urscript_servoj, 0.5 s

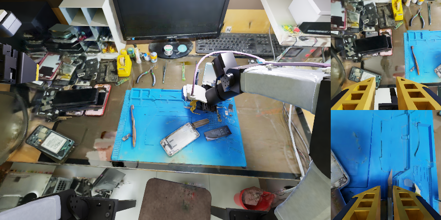R joints 17 114 73 -33 -32 -74, 365 -67 28, 6 58 -81, 99 7 12, 13. L joints 17 77 97 -83 9 16, 274 330 295, 47 -1 -88, -1 -100 1, 24. Camera 59 3 546, 48 6 -87, 7 -100 -3
servoj([0.2990, 1.9955, 1.2702, -0.5760, -0.5633, -1.2984]) # right
rq_move(220) # right
servoj([0.3040, 1.3518, 1.7006, -1.4529, 0.1521, 0.2720]) # left
rq_move(188) # left

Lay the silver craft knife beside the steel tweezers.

servoj([0.2977, 2.0224, 1.2556, -0.5345, -0.5639, -1.3004]) # right
rq_move(222) # right
rq_move(187) # left
